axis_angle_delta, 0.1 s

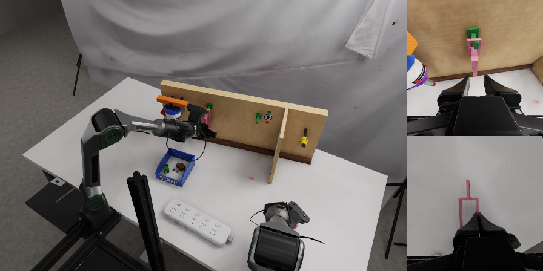R 239 -289 57, 27 -14 -95, -51 -86 -2, 2. L 463 161 154, 79 8 -61, 11 -99 0, 31. Camera -314 -331 1018, 60 38 -70, 53 -85 0

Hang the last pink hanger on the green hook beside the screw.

right position: 5.3 2.4 3.0; rotation: -0.03 -0.66 0.75 16.2; gripper: 0.0
left position: -1.8 -4.8 -0.6; rotation: -0.50 0.17 -0.85 13.5; gripper: 3.2
